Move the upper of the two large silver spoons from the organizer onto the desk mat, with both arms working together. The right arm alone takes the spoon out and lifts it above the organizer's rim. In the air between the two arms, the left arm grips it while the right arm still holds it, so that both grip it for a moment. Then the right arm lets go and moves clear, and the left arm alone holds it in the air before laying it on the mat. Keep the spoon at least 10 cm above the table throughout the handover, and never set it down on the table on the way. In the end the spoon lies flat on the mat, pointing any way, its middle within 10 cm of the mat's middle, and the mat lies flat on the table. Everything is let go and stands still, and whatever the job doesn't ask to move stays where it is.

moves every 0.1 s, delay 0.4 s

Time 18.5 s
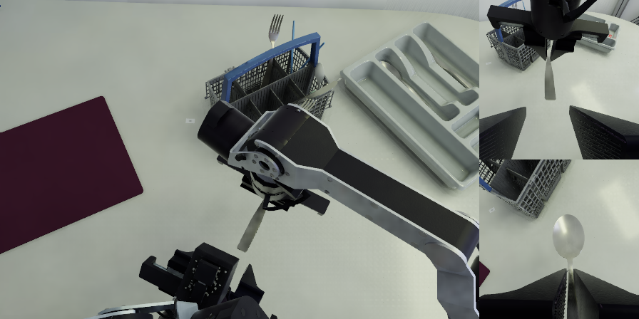C563 R510662321507597525588505454007 L495647289530570565591500458045

L510507515497499504500
L508507514498498503500
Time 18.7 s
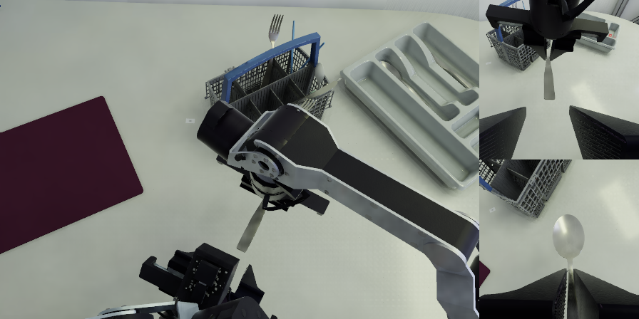C563 R510662321507597525588505454007 L495647290530570565591500458045

L506509512499498501488
L505510511499500500488
L504511511499500500493
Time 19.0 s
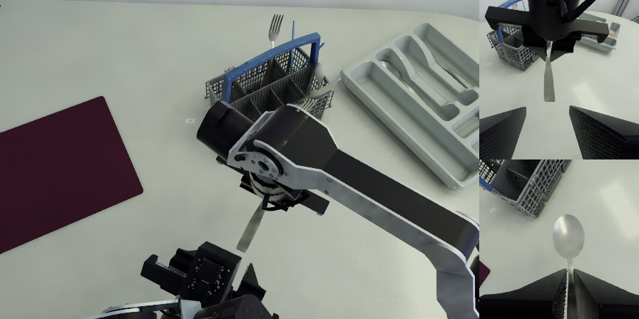C563 R510662321507597525588505454007 L496648292528571564591502458045

L502512509
L502509506
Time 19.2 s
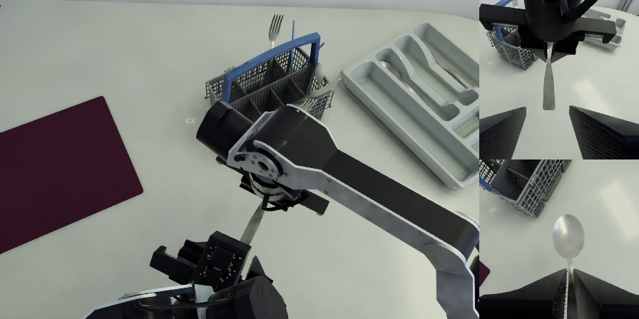C563 R510662321507597525588505454007 L498649294527572564591503459040

L502508505
L502508505
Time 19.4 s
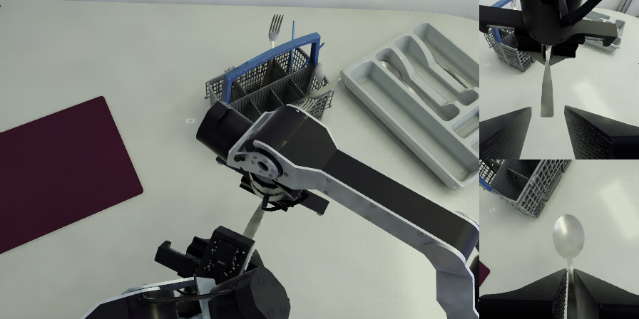C563 R510662321507597525588505454007 L499650296527572564591502459033

L502509506
L502509506
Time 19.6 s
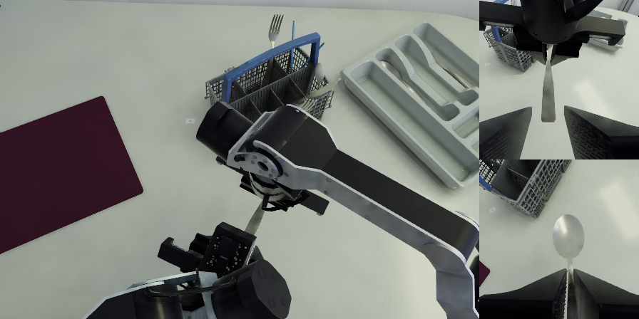C563 R510662321507597525588505454007 L499652297527572564591502459033

L502507505
L501504503
